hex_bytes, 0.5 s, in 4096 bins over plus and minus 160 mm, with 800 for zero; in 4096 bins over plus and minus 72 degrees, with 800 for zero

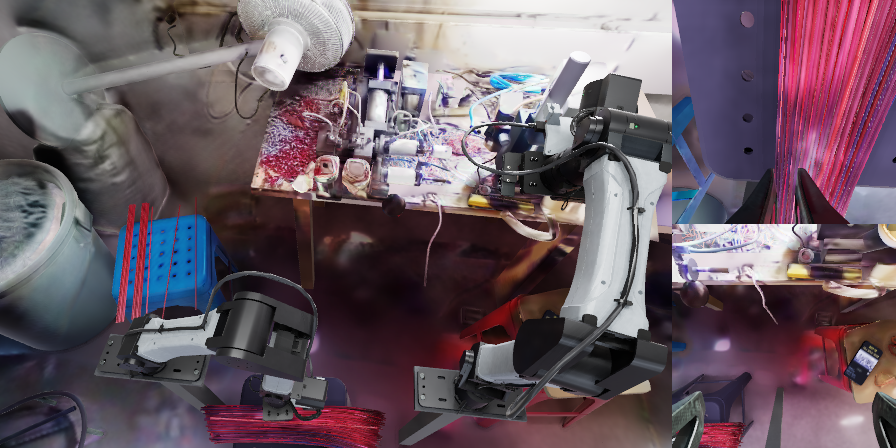R 346 530 436, 3 89 46, 100 1 -9, 98. L -109 1047 185, -9 100 -1, 7 -1 -100, 13. Camera 838, 2 83 56, 100 -3 0

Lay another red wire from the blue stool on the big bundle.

8008008008008008000014632A282477C6984FED35
